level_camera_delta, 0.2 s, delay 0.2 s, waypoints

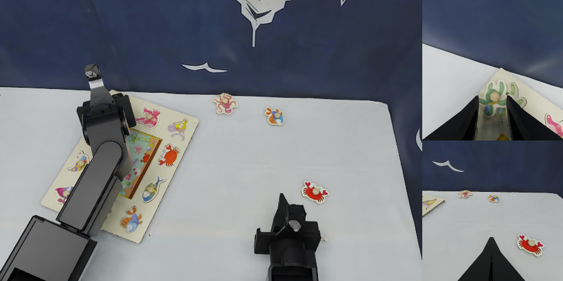R 127 669 235, 3 26 97, 100 0 -3, 0. L -225 708 464, -23 65 73, 95 0 30, 34. Camera 747, 0 88 47, 100 0 0

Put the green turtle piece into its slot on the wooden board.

R499499501500500501500 L501499504501499499501
